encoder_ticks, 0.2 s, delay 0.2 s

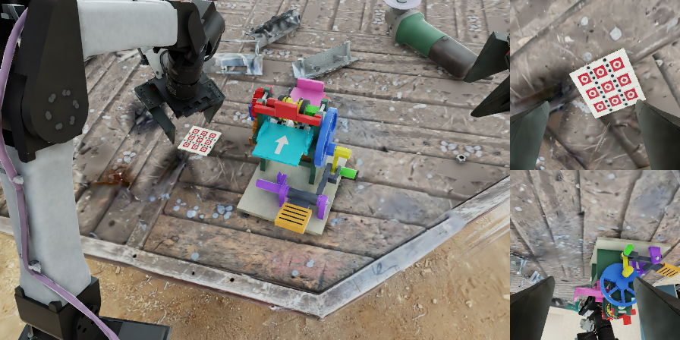R joints -4 118 116 -88 -15 90, 396 -247 174, 1 26 -96, -100 6 0, 78. L joints -13 118 91 -54 -24 -60, 409 252 56, 23 37 -90, 77 -64 -7, 86. Camera -82 1 558, 61 15 -78, 15 -99 -8
2003,3389,3363,1049,1875,3069,78,1906,3388,3083,1432,1771,1366,86

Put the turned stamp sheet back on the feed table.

2003,3389,3363,1049,1875,3069,77,1950,3252,2947,1572,1955,1843,86
